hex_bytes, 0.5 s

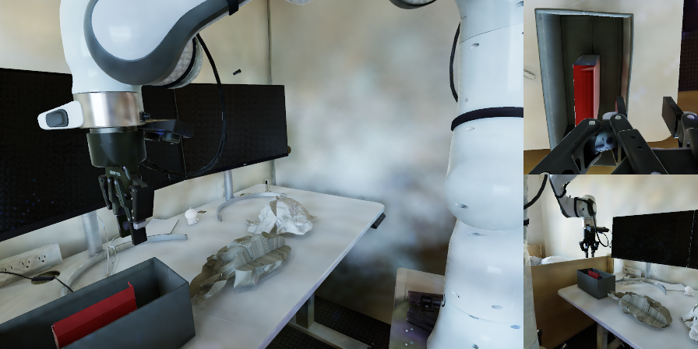R -217 191 422, 1 100 0, 76 -1 -65, 39. Camera 458, -1 24 97, 100 4 0

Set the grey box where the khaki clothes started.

7FE8027FF8008008008D5
